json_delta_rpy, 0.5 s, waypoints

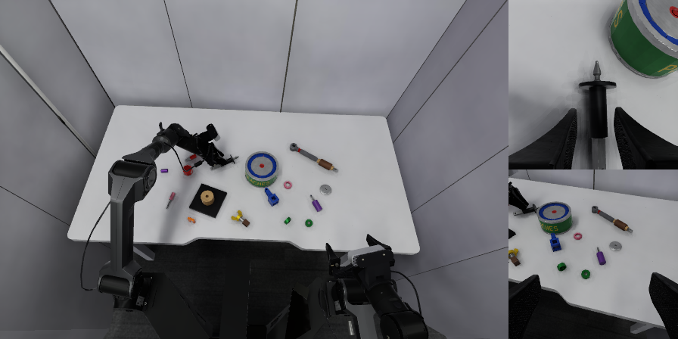R 96 -276 239, 84 17 -52, 23 -97 4, 100. L 466 95 37, 6 -65 -75, -88 -38 26, 31. Camera -89 -22 936, 50 -1 -87, 2 -100 2

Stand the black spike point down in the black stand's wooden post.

{"left": {"position": {"x": -1.4, "y": -17.2, "z": -15.9}, "rotation": {"roll": -0.7, "pitch": 0.4, "yaw": -0.2}, "grip": 0.30}}
